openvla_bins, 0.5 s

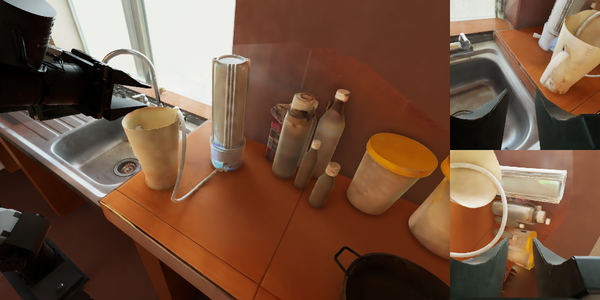R -153 -99 392, 41 -21 89, 33 -87 -36, 31. L -408 -115 598, 91 -20 37, 42 42 -81, 33. Camera 501, 4 -77 -64

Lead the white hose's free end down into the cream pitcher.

125 125 121 128 129 127 93 128 128 128 128 128 128 101
